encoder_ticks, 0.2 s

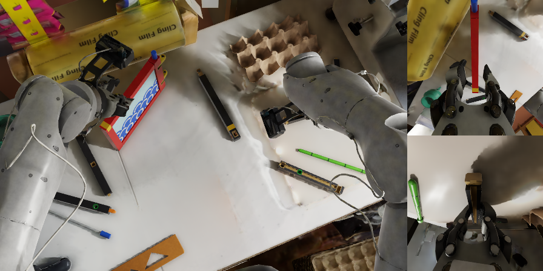R joints 49 -73 -89 -83 -9 -45 22, 459 -403 13, -2 -26 -97, 100 -9 1, 19. L joints 144 79 -142 -54 -37 -24 -49, 605 23 186, 30 -41 -86, -82 -57 -2, 35. Camera 200 2 1063, 28 -12 -95, -39 -92 0
2601,1219,1037,1108,1945,1531,2303,19,3686,2952,432,1434,1629,1778,1487,35

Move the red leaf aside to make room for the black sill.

2645,1205,1037,1093,1967,1502,2315,4,3685,2952,432,1434,1629,1778,1486,36
